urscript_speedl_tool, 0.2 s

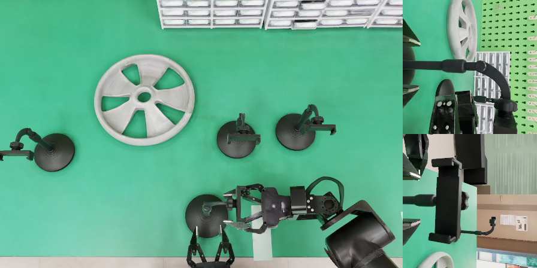R 52 812 129, -98 17 2, 2 0 100, 51. L 8 862 85, -5 17 98, 100 0 5, 49. Camera 947, -1 93 36, 100 1 0

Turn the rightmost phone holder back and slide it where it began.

speedl(in_tool([0.000, 0.000, 0.000, 0.00, 0.00, 0.00]), a=5) # right
rq_move(137) # right
speedl(in_tool([-0.004, -0.001, 0.003, -0.01, 0.03, -0.01]), a=5) # left
rq_move(139) # left
